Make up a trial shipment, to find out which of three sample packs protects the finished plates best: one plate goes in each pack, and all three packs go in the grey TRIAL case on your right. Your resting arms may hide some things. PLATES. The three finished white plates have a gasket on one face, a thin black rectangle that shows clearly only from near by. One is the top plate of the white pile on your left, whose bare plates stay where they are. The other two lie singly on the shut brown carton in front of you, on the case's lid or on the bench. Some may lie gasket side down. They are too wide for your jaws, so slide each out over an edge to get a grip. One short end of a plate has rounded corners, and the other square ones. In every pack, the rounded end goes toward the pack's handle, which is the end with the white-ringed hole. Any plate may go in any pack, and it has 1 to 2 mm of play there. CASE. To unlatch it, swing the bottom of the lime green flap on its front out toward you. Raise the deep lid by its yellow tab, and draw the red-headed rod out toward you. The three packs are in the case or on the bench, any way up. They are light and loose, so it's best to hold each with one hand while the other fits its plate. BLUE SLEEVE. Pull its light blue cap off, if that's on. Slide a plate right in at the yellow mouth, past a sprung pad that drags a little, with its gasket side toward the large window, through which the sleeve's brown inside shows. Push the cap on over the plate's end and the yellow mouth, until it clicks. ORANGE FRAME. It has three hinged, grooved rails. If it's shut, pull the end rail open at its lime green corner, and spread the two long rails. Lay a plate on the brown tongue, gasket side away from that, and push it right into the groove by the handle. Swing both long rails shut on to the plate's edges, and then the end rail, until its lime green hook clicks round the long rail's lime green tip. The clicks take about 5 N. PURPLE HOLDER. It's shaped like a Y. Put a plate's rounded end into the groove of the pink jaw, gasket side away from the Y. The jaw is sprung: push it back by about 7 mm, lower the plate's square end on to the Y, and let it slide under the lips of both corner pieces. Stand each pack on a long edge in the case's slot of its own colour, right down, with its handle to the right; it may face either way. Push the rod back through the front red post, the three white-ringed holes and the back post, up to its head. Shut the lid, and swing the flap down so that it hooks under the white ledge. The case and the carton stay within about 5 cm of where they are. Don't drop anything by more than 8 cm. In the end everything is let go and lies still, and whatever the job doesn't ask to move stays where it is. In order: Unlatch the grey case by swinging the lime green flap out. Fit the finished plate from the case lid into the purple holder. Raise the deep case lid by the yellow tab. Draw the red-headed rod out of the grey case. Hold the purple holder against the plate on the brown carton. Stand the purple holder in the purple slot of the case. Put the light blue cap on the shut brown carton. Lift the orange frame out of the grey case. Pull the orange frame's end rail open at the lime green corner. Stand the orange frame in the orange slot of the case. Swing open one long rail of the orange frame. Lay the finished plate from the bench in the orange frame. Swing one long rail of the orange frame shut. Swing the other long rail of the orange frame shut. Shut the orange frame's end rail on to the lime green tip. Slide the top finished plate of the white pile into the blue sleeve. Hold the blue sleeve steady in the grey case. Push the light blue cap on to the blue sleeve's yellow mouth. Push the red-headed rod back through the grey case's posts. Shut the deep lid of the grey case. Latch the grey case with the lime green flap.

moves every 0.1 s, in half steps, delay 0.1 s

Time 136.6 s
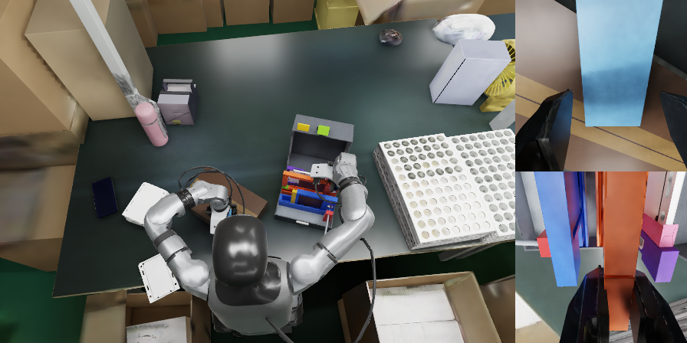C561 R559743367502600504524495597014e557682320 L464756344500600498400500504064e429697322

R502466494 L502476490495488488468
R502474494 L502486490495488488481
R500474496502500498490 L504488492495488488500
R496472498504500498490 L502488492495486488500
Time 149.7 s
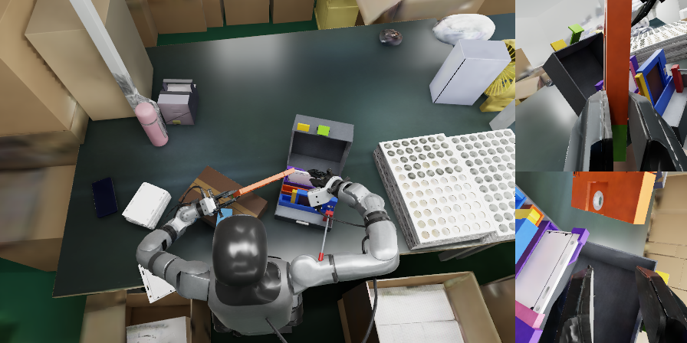C561 R535720367442551564474414545029e569682296 L478731356591484537541535415014e418720305

R517522483535504520500 L498498500465504476490
R509522478537506520500 L498496502465502476490
R501524476535508520500 L500496500467504476490
R495524474533510518500 L500498500469504479490
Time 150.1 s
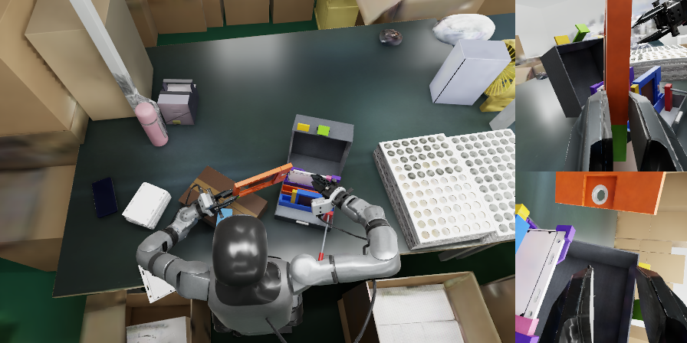C561 R537722365439528574486404525029e570683294 L478730356589479540543512411014e418720304

R497522480524510511500 L500500500477504483490
R491520480522510509500 L502500496479504485490
R489522477522510509500 L502500496477504485490
R489524477524512509500 L504500494477504485490
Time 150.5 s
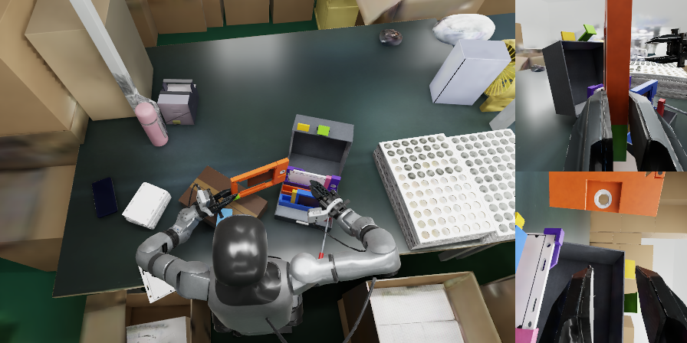C561 R535725362441510580495401509029e570685297 L477730357587476544543493410014e418721304

R485522477522512509500 L502500496477504485490e497508486
R487520477522514507500e501530528 L502502494479504485490e497508486
R487520477522516507500e501540528 L502496496481504485490
R491504488518510505500 L506490496488504489490
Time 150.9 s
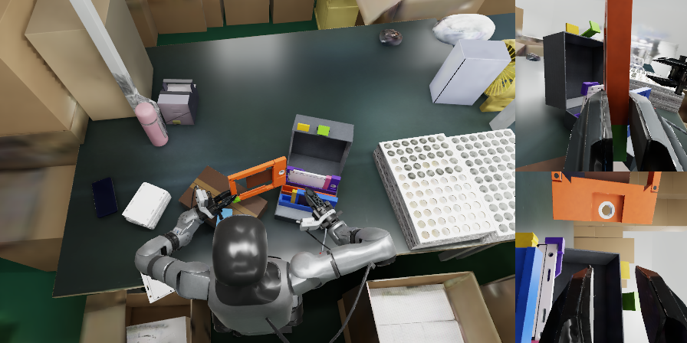C561 R532730358445497584500400497029e569688303 L476731357585475547542476412014e417722302

R482494495522508503500 L506496494486504489490
R487506487518510501500 L504498494486504489490
R481518483516512503500 L504500494485504487490
R489514485516512501500 L504498494486504489490
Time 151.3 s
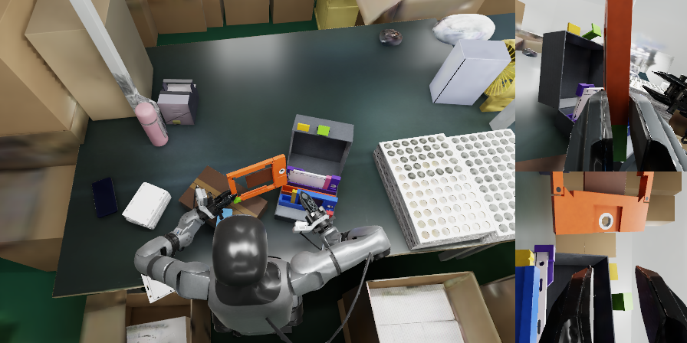C561 R528730357449484585503401483029e568695308 L476731357583474549539465415014e417721301

R489512487514510499500 L504500494486504489490
R489510487512510499500e500542494 L506500492486504489490
R487510487510508498500e503542488 L506500492486504489490
R482502491512506499500 L506498492488504491490
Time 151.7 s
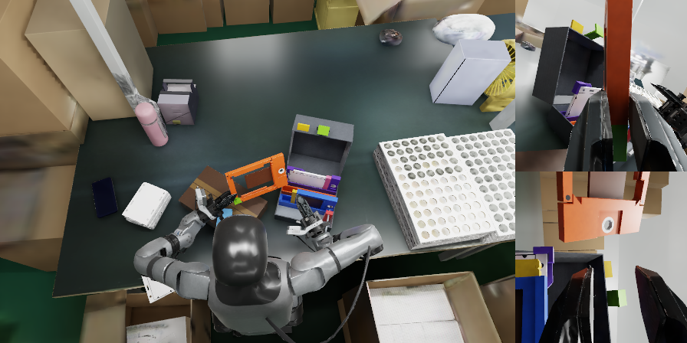C561 R526733355455477586502403476029e567703311 L476731357581473551536455419014e417722300

R478498495512502499500 L504498492490504492490e499510486
R490502492506502498500 L504498492494504494490e501512484
R494506492504502498500e505522484 L506496492492504492490
R494508492504502498500e505526480 L510492492492506492490
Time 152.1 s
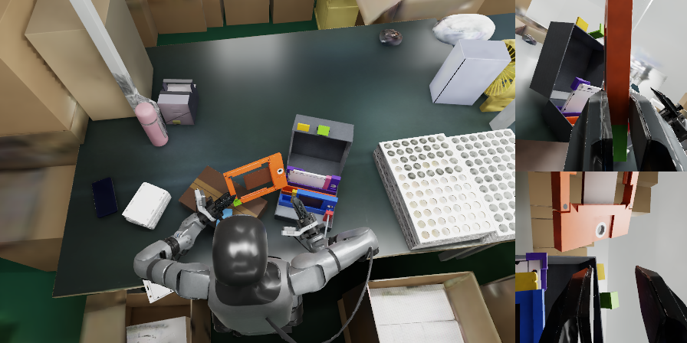C561 R523733355457471586501405469029e566708311 L476732356580473554534446423014e417723298

R486506491 L510496490488506489490
R484498495508500498500 L506498492488504489490
R490504492 L506498492490504492490
R494506490e505516482 L506500490485504487490e501514482
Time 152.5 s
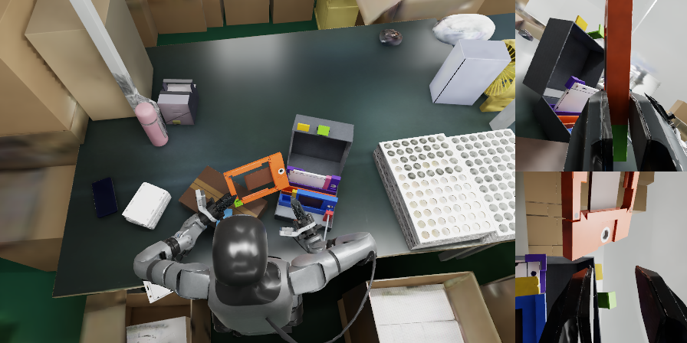C561 R521733355458468585501406466029e566712309 L476732356579473555530439426014e416723298

R498504490e507510478 L507502488479504485490e501518476
R496498492 L508498490483504485490
R496496496 L510490492483506483490
R498502494 L510496490479504481490
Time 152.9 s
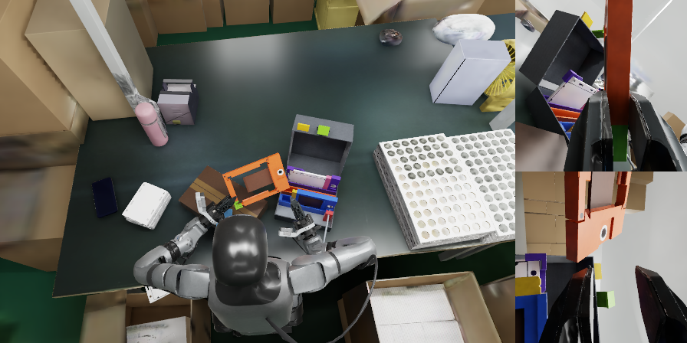C561 R521733354459468585499406465029e567714307 L476733355577473558524428434014e416725294

R498502494 L508500490481504483490
R498502494e505506482 L506500490479504483490e503516478
R498502496e505508480 L507500488475506483490e505518474
L509498488473506481490
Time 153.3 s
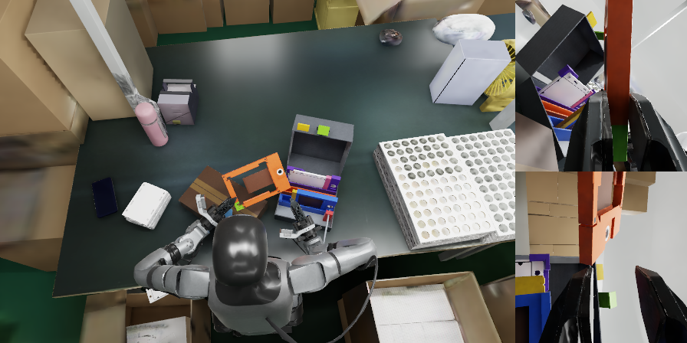C561 R521734353458470586499406466029e567714306 L476735354574474562516417446014e417727292

R498494504 L510488492477506481490
L510490490479506481490
L506488492483504483490
L506488494489504487490
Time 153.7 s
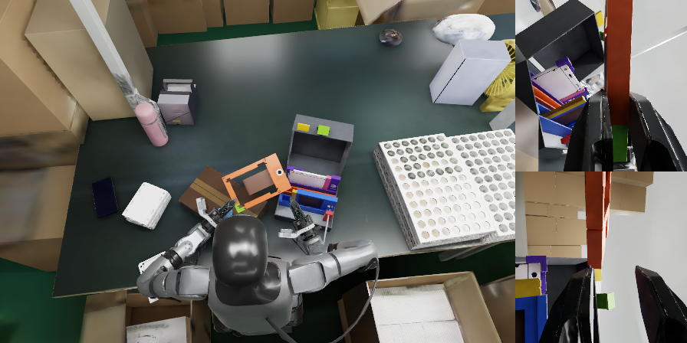C561 R521733354458468585500406465029e567714305 L477735353572476565505408461014e419731286

L506488494490504492490
L506490494496504496490
Re502504490 L508492492
Re502504490 L508494492
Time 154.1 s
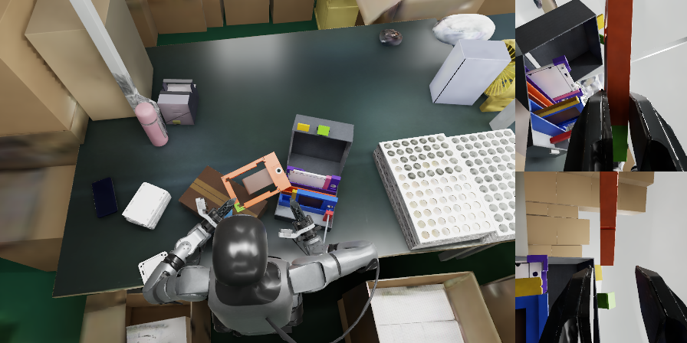C561 R521734354458469585500406466029e567715304 L476734353571477566500406467014e421735283

L508496492
L508496492
L506498494
L504500496
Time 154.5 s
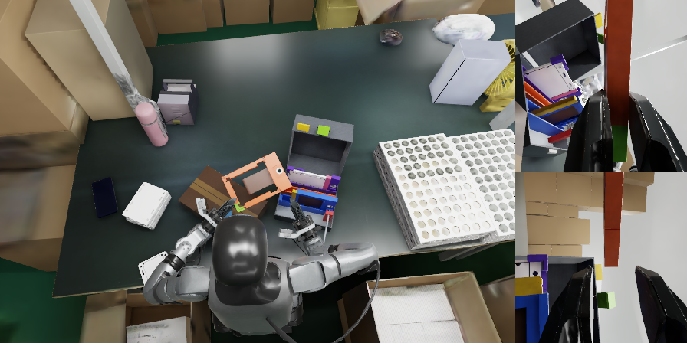C561 R521734354458469585500406465029e568715303 L477734353572476566500406466014e421735283

hold
hold
hold
hold
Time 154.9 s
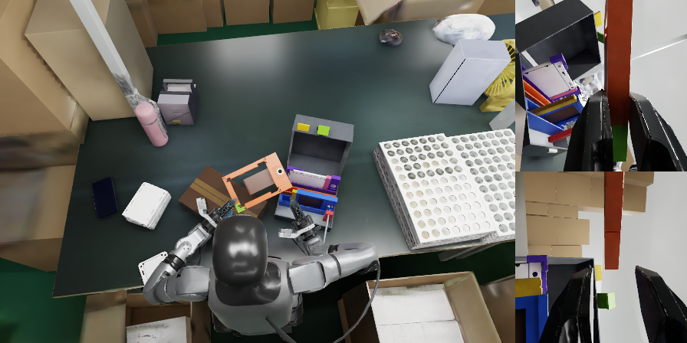C561 R521734354458469585500406465029e568715303 L477734352572476565500406466014e421735283

R496496510
R491492520
R487486525504500500500
R491488522
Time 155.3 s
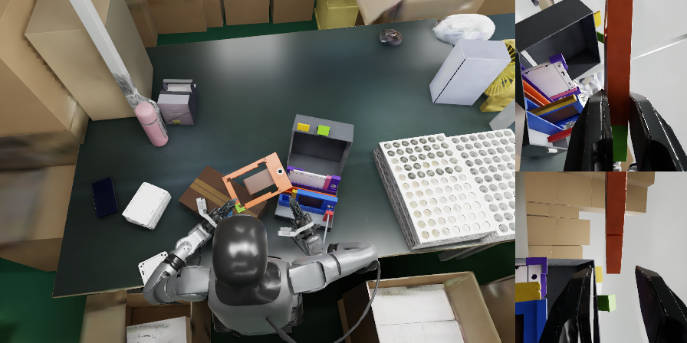C561 R520733355458469585500406465029e567715304 L477734352572476565500406466014e422735283

R493492522
R493492524
R491490524
R491490522
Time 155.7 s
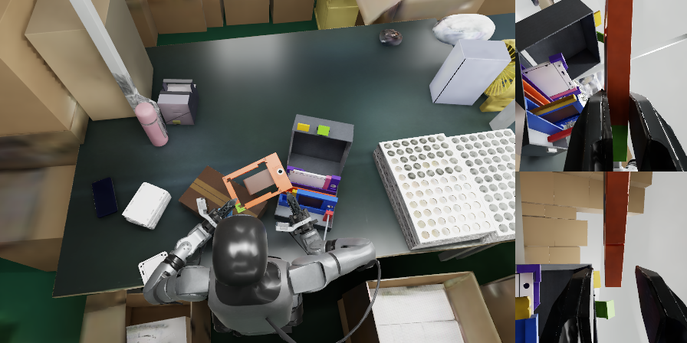C561 R518731359458468585500407464029e566715306 L477734352572476565500406466014e422735283

R493492522
R495492518
R495492518
R495492516
